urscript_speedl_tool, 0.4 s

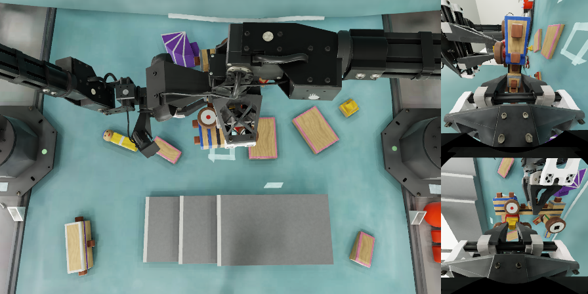R 30 489 168, 1 100 2, -9 -2 100, 19. L -10 539 230, 100 0 9, 0 100 -4, 32. Camera 668, 1 98 21, 100 -1 0

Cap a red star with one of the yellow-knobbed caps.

speedl(in_tool([0.001, -0.002, -0.023, 0.00, 0.06, -0.01]), a=5) # right
rq_move(255) # right
speedl(in_tool([0.011, 0.024, -0.005, -0.10, 0.03, 0.07]), a=5) # left
rq_move(254) # left
